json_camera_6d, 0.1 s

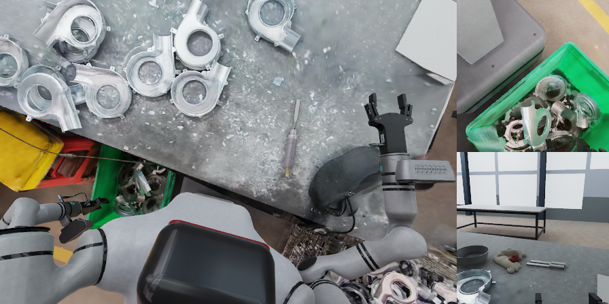R 386 -125 537, 4 -98 21, 100 3 -3, 64. L -518 216 907, 13 13 98, -81 58 3, 36. Camera 748, -1 7 -100
{"right": {"position": [0.386, -0.125, 0.537], "rotation": [-0.020, -0.206, -0.978, 0.999, 0.031, -0.027], "gripper": 0.064}, "left": {"position": [-0.518, 0.216, 0.907], "rotation": [0.565, 0.806, -0.179, -0.815, 0.579, 0.035], "gripper": 0.036}}

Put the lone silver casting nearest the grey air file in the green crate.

{"right": {"position": [0.386, -0.125, 0.537], "rotation": [-0.020, -0.206, -0.978, 0.999, 0.031, -0.027], "gripper": 0.064}, "left": {"position": [-0.518, 0.216, 0.907], "rotation": [0.564, 0.806, -0.179, -0.815, 0.579, 0.035], "gripper": 0.036}}
